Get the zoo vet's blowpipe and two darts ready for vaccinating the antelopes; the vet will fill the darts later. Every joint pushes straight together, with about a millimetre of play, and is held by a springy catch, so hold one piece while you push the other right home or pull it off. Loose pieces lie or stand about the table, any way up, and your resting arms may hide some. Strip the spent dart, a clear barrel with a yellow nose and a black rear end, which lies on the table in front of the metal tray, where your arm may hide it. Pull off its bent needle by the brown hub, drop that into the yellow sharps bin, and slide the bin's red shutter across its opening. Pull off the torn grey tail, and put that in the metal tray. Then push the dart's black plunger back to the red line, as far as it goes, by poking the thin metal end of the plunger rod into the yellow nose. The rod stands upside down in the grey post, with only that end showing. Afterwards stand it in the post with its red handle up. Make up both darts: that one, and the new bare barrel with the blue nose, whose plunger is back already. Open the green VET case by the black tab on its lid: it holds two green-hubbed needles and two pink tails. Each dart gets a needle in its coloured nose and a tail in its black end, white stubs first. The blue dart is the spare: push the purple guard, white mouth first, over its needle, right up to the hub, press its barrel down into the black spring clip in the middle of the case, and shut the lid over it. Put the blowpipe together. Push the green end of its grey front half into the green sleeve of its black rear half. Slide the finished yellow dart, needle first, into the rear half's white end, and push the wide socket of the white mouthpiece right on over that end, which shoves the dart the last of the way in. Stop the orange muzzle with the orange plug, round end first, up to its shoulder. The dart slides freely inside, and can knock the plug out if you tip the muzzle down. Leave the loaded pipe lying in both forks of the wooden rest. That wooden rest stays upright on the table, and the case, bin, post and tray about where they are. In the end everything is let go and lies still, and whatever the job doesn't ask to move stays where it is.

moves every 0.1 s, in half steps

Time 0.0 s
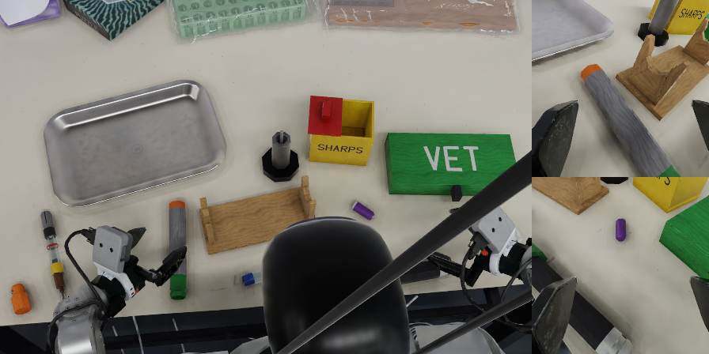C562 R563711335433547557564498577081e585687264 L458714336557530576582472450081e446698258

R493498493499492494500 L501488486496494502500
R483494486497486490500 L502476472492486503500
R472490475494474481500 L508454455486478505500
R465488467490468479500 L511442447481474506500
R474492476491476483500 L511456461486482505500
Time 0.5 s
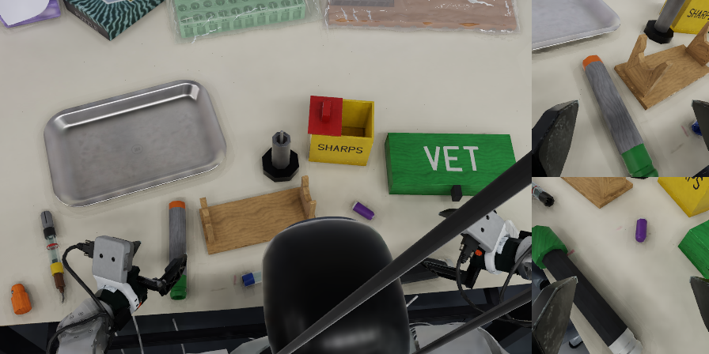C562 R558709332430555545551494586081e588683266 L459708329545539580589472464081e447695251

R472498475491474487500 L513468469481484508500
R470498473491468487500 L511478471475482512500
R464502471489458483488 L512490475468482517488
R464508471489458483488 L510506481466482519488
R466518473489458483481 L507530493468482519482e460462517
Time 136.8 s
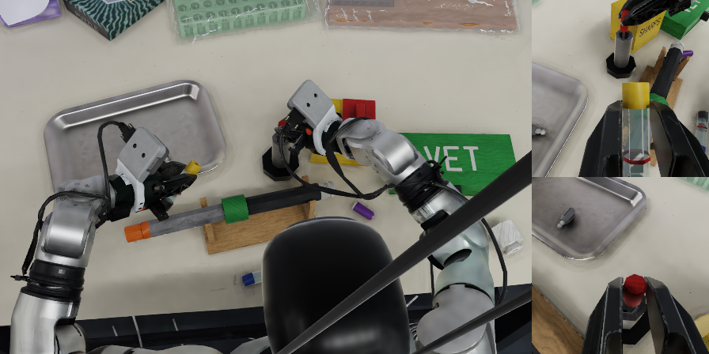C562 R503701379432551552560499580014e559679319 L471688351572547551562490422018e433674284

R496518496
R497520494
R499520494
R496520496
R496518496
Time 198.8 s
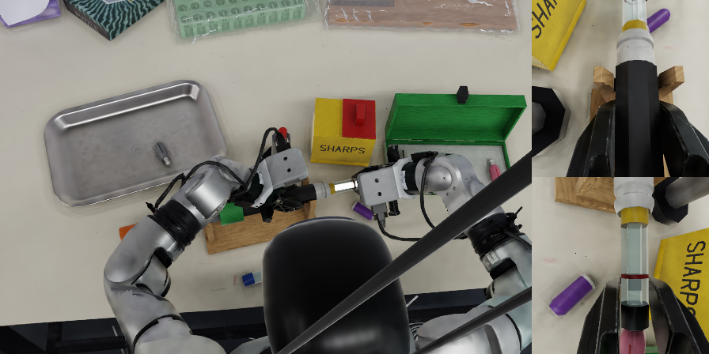C562 R534717360437571532483448583018e580683302 L513718354570570516522500402027e455681310

R492500499
R494500499
hold
hold
hold
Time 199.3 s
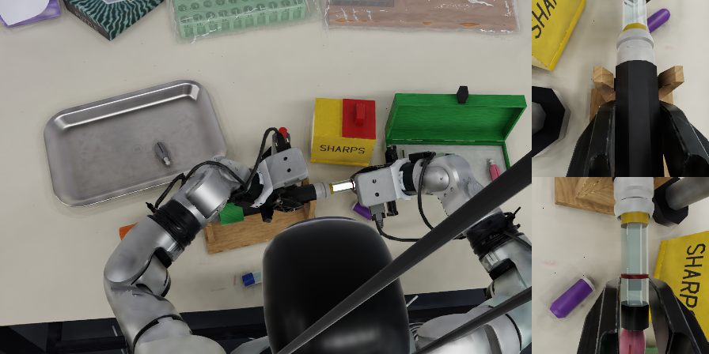C562 R533717359438571532483447583018e580683302 L513718354570570516522500402027e455681310

R488500499
R478500494500500500490
R472500494
R468500493
R470500493500498502490
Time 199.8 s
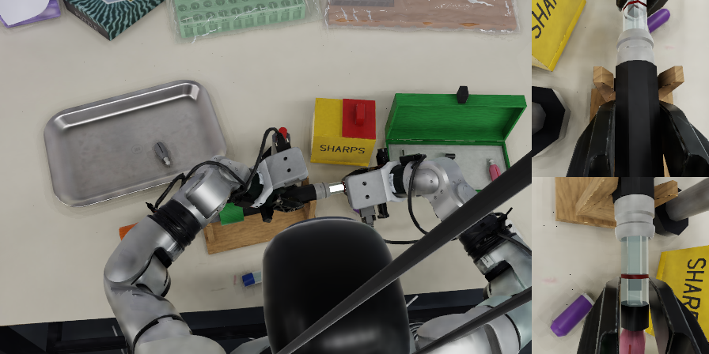C562 R530717359438571532483447583018e579684303 L513718354570570515521500402027e455681310

R472500496
R476500496
R478500496
R486500497
R490500499
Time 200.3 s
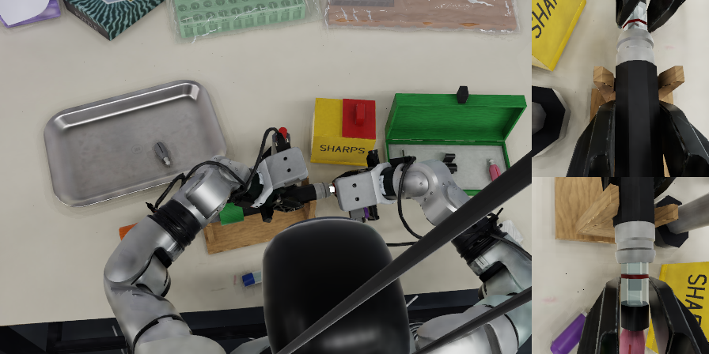C562 R526717358437571532483447583018e578685303 L513718354570570516522500402027e455681310

R492498499500498500514
R494500499500498500512
R496500500500498500510
hold
hold
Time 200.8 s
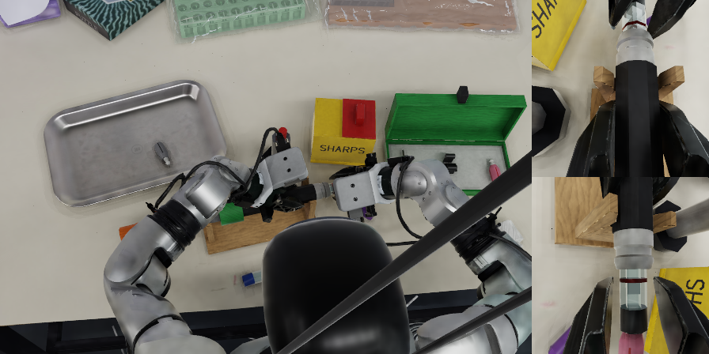C562 R525716358436570532483447583028e578685304 L513718354570570516522500402027e455681310

hold
R516502503
R534500507
R547498510
R555498513
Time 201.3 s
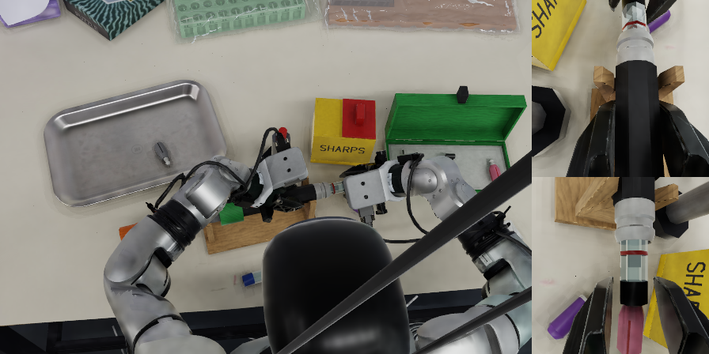C562 R530717359437571532481447583028e579684303 L513718354570570516522500402027e455681310

R553498513
R551500510
R543500508
R536498507
R530496507
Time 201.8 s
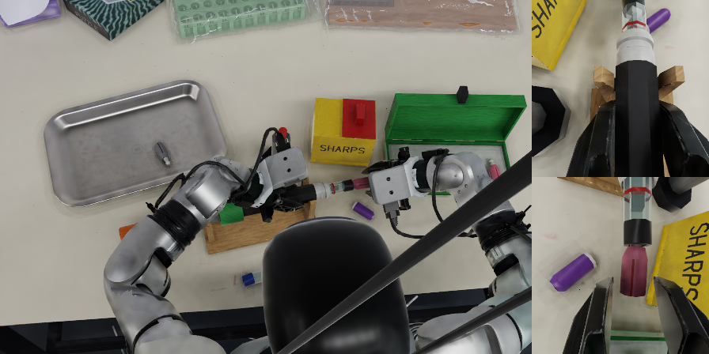C562 R539718361437571531481448583028e580682303 L513718354570570516522500402027e455681310

R526494506
R522494506
R522494506
R520494506
R521492508
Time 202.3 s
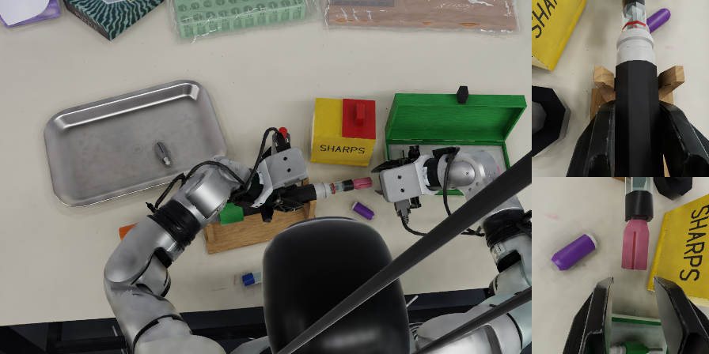C562 R543718362437571531481448583028e580681303 L513718354570570516522500402027e455681310

R516492505
R510494505
R506494503
R504494502
R502494500
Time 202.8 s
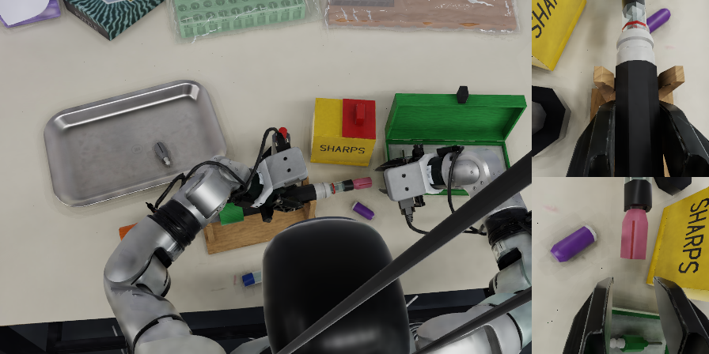C562 R544718362437571531481448583028e580681303 L513718354570570516522500402027e455681310

R502494502
R502494502
hold
hold
hold
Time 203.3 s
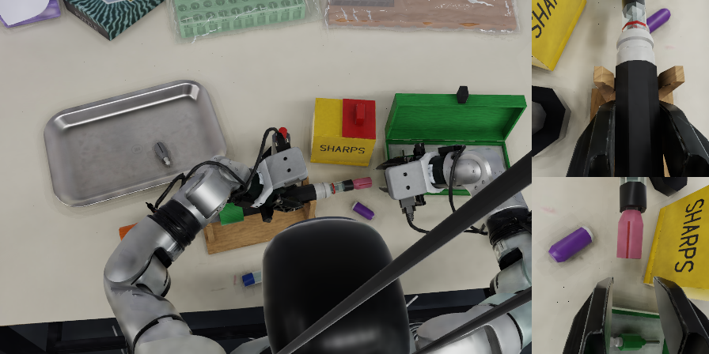C562 R544717362437571531482447583028e580681303 L513718354570570516522500402027e455681310

hold
hold
R494502495500500500471
R487502491500500500471
R487502491500498500484
R492502495
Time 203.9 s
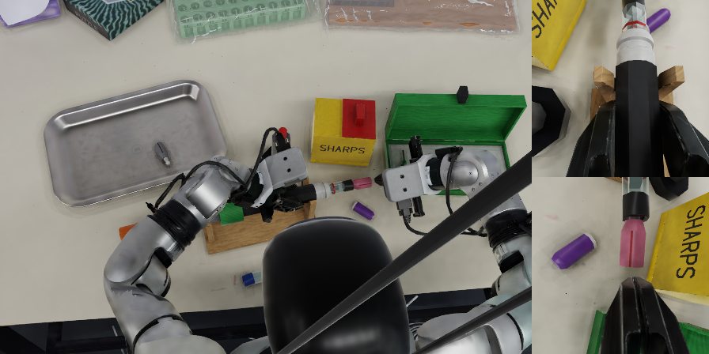C562 R543717361436571531482447583000e581681303 L513718354570570516522500402027e455681310

R482502494
R467500489
R455500486
R455504486
R457504488
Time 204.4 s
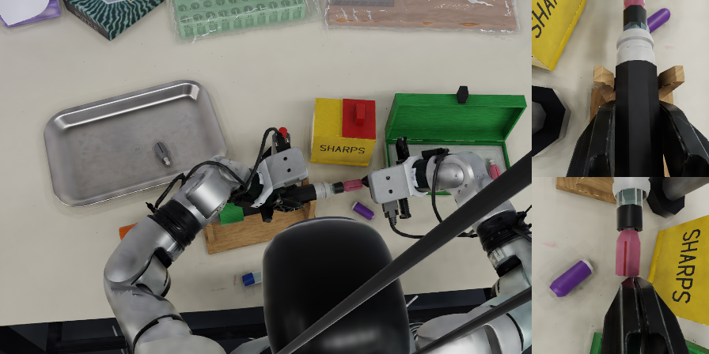C562 R537716360436570532483447583000e581681302 L513718354570570516522500402027e455681310

R457506486
R461504487
R463504487
R465504489
R465504491
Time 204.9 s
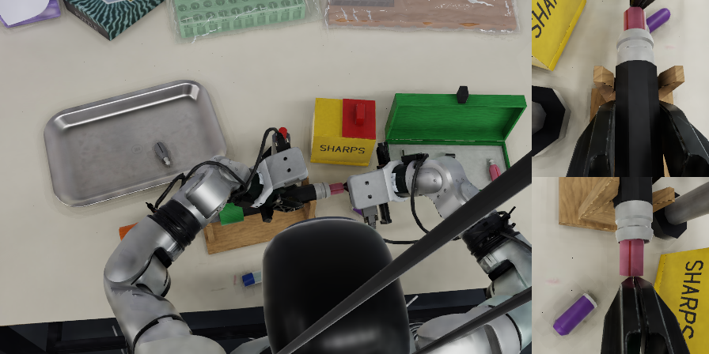C562 R529716358436570531483448584000e580683303 L513718354570570516522500402027e455681310

R467502491
R468500493
R478500494
R486502497
R502498498502498498528
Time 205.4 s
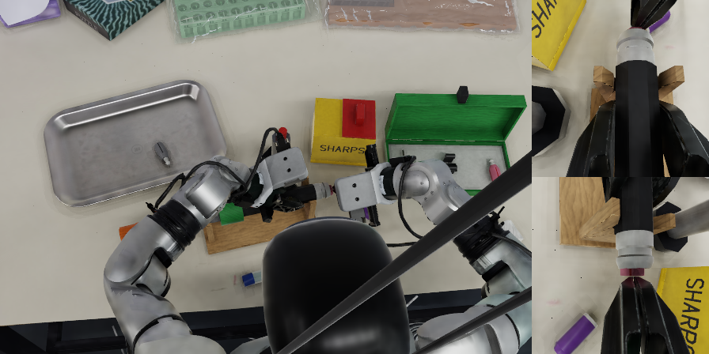C562 R525715357436571531483448584000e579684303 L513718354570570516522500402027e455681310

R510496499502498498528
R514492497502498500520
R510496497
R508496497
R510496499
